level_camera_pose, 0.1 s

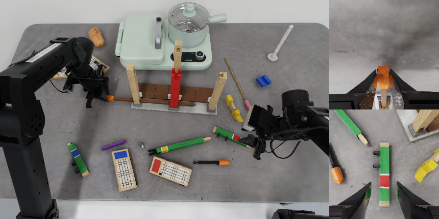R 247 649 270, -45 86 22, 44 0 90, 39. L -211 674 429, 27 96 -3, 10 0 100, 15. Camera 702, 0 87 49, 100 0 0
R562662317455586522544500590039 L447669357527596497510500600015

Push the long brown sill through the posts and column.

R562662317455586522544500590040 L454668357528596497509500600000
